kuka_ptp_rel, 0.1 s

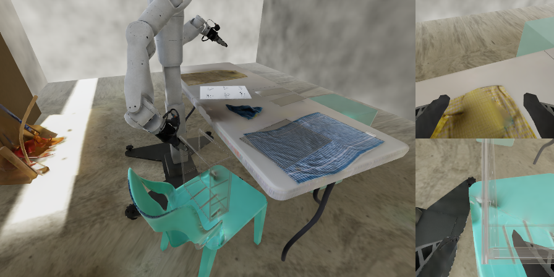R joints -141 -60 132 -37 16 -39 62, -86 -544 -48, 58 14 -80, 23 -97 0, 62. L joints 93 -84 -117 -119 26 51 -62, 466 290 237, 79 -24 -56, -28 -96 1, 82. Camera -218 -1270 471, 27 79 -55, 95 -32 0

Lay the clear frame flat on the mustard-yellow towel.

R: PTP_REL {A1 0.47, A2 0.10, A3 -0.24, A4 0.31, A5 -0.24, A6 0.04, A7 -0.22}
R: GRIP(62.0)
